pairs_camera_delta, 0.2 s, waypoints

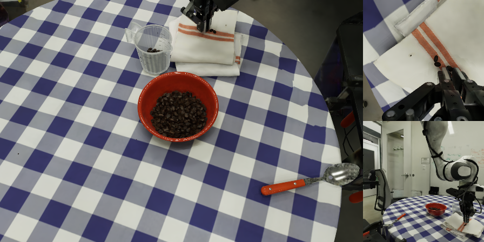R 54 -227 698, 2 45 89, -73 61 -29, 7. Camera 564, 0 -46 -89

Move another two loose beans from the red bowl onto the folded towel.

position x=-7 y=-3 z=-1 rotation rx=-0.1 ry=-0.4 rz=+0.9 grip=-7
